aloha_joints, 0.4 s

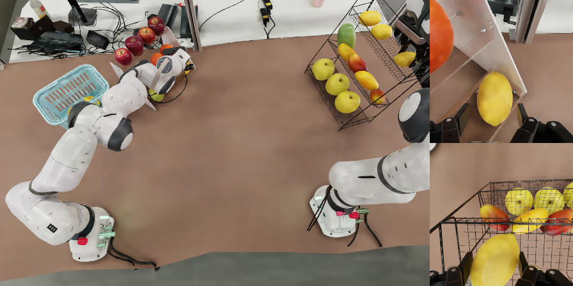R joints -18 -5 -10 -106 -7 97 -128, 447 -800 405, -10 -8 -99, 97 21 -11, 62. L joints -40 66 14 -65 7 166 -42, 785 89 59, 60 -15 -78, -7 -99 14, 68. Camera -160 -21 1158, 40 -2 -92, -9 -100 -2
[-0.697, 1.158, 0.239, -1.128, 0.122, 2.901, -0.729, 0.77, -0.318, -0.095, -0.172, -1.852, -0.118, 1.701, -2.241, 0.69]

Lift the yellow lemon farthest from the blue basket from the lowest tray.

[-0.652, 1.279, 0.210, -0.931, 0.110, 2.835, -0.707, 0.77, -0.319, -0.104, -0.172, -1.888, -0.120, 1.730, -2.228, 0.24]
